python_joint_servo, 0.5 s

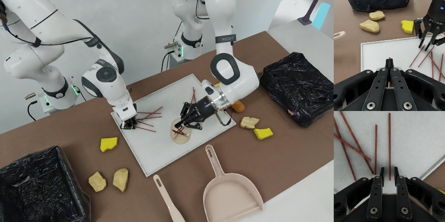R joints 18 -4 15 -150 6 156 -18, 394 -142 18, 11 12 -99, 73 -68 0, 22. L joints -26 16 0 -110 -69 120 116, 546 4 144, -10 -82 -56, -99 11 2, 2. Camera 906 -237 961, -46 24 -85, 46 89 0
right.servo_j([0.308, -0.072, 0.266, -2.613, 0.100, 2.714, -0.320])
right.gripper.move(0.022)
left.servo_j([-0.447, 0.287, 0.000, -1.920, -1.203, 2.098, 2.021])
left.gripper.move(0.002)

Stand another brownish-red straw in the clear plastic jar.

right.servo_j([0.307, -0.071, 0.266, -2.613, 0.099, 2.719, -0.320])
left.servo_j([-0.432, 0.294, -0.017, -1.929, -1.209, 2.119, 2.043])
left.gripper.move(0.000)
